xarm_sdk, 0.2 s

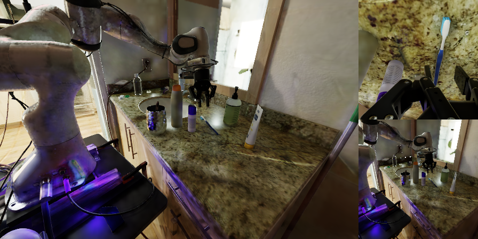R 538 -154 90, -21 -33 -92, 85 -53 -1, 39. Camera -18 -507 327, 66 61 -44, 68 -73 2
arm.set_servo_cartesian([538.5, -153.8, 89.9, -179.7, 22.8, 58.4])
arm.set_gripper_position(374)

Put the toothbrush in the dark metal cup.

arm.set_servo_cartesian([536.7, -162.2, 70.2, -179.9, 23.3, 59.2])
arm.set_gripper_position(375)
